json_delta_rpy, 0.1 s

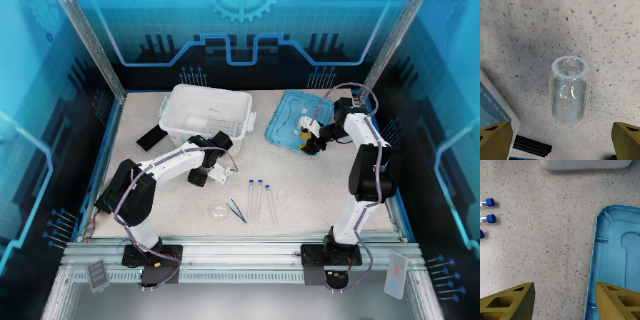R 383 -226 132, 15 68 -72, 98 -20 1, 40. L 288 153 87, 27 25 -93, -93 33 -17, 68. Camera -165 2 959, 50 0 -87, 0 -100 0

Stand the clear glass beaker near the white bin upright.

{"left": {"position": {"x": 0.4, "y": 0.1, "z": -0.3}}}
